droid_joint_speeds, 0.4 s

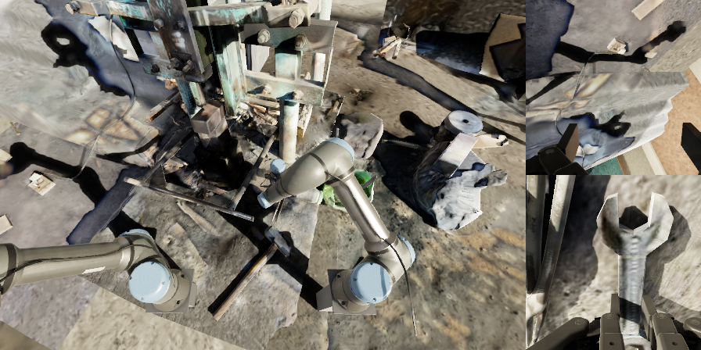R joints -51 -149 -98 -8 78 217, 653 -82 267, 33 0 -95, 1 100 0, 21. L joints 39 -122 -60 -101 36 -47, -156 1112 810, 72 41 -56, -21 90 39, 88. Camera -125 -23 1502, 55 1 -84, 1 -100 -1

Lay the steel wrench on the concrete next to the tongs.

[0.00, -0.02, 0.00, 0.01, 0.00, 0.00, 1.00, 0.00, 0.00, 0.00, 0.00, 0.00, 0.00, 0.00]
